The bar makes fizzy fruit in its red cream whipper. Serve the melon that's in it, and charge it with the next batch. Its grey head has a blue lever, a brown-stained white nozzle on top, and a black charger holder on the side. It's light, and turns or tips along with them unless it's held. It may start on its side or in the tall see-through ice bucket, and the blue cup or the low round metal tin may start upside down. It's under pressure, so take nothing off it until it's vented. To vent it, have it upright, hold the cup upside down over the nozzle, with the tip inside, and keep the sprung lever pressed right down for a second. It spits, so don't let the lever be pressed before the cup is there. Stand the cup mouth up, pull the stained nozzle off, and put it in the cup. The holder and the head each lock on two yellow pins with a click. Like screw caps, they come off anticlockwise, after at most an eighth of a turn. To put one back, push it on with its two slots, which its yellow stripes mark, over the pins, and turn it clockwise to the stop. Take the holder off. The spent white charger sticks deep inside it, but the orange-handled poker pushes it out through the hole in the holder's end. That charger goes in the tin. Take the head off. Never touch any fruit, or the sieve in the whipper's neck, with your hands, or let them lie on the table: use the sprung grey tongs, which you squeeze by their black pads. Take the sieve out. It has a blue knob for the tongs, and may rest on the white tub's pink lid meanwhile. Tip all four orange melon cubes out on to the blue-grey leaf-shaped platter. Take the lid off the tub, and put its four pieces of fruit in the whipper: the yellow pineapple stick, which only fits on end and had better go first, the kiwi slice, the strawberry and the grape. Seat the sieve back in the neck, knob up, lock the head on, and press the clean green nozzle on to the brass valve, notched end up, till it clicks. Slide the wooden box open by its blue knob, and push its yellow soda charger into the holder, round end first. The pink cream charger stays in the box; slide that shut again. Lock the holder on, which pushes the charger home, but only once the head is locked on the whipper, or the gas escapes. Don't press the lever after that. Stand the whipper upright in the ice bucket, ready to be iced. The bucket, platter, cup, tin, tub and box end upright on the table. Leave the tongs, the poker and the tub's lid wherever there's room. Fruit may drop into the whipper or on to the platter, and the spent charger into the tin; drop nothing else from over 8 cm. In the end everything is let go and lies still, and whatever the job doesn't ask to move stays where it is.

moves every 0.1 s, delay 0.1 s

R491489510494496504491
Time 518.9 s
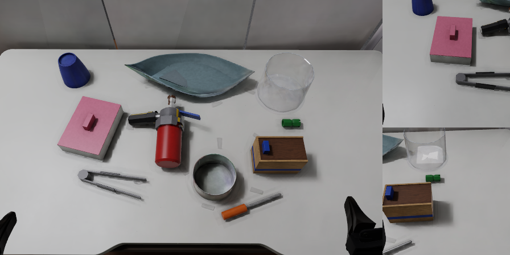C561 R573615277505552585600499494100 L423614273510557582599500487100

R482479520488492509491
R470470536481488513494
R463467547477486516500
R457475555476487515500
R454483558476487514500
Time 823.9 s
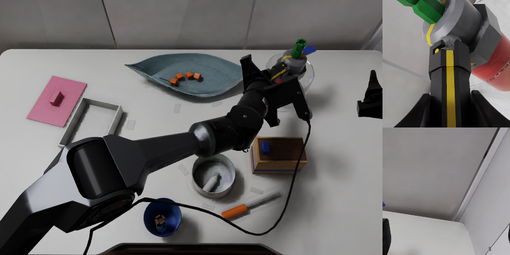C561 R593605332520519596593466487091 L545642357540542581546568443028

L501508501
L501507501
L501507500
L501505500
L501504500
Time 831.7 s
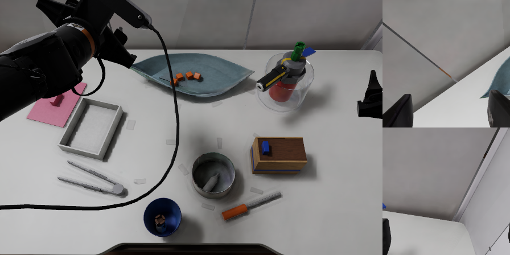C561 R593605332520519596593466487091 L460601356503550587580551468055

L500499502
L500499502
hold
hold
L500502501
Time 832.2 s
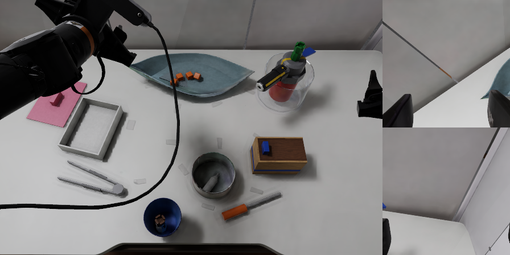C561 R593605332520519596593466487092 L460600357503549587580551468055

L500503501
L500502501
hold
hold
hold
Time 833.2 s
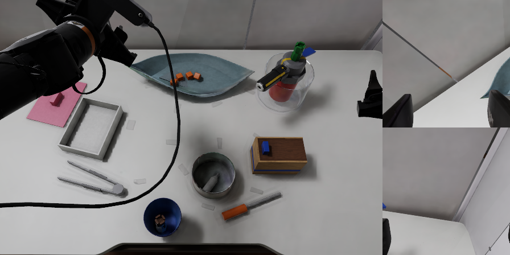C561 R593605332520519596593466487092 L460600357503550587580551468055

hold
hold
hold
hold
hold
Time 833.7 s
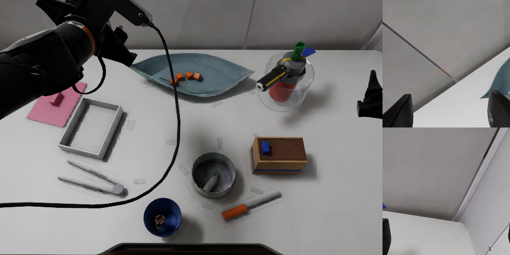C561 R593605332520519596593466487092 L460600357503550587580551468055

done
